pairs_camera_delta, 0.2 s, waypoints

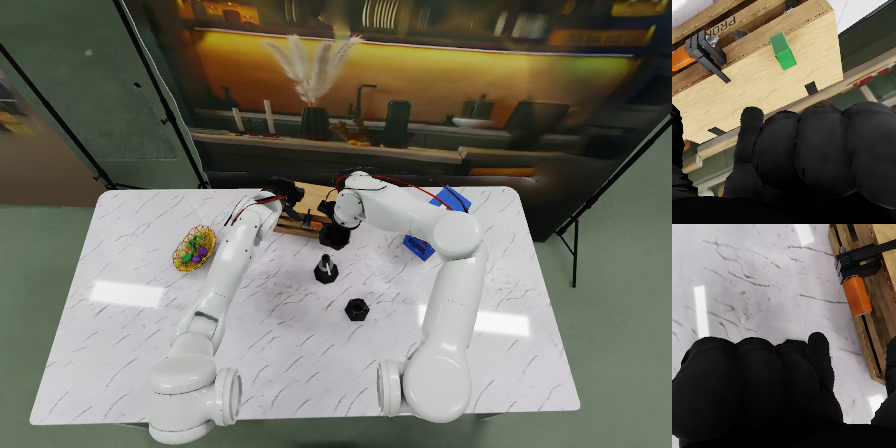R -43 10 1268, -37 -31 88, 13 -95 -28, 57, tips -18 -110 197, -11 -190 199, 10 -130 121, 20 -128 110, 29 -125 98. L -130 -46 1244, 17 57 80, -1 -82 58, 57, tips -59 121 184, -54 199 185, -16 137 116, -2 136 108, 9 134 100. Camera 1298, 0 -50 -87

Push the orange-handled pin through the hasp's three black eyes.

R: position x=+3 y=+0 z=+1 rotation rx=+0.0 ry=+0.3 rz=-0.1 grip=+3 thumb thumb_x=+1 thumb_y=-1 thumb_z=+0 index index_x=+1 index_y=+1 index_z=+0 | L: position x=-1 y=-1 z=+0 rotation rx=+0.0 ry=+0.0 rz=+0.0 grip=+3 thumb thumb_x=+0 thumb_y=+0 thumb_z=+0 index index_x=+0 index_y=+0 index_z=+0
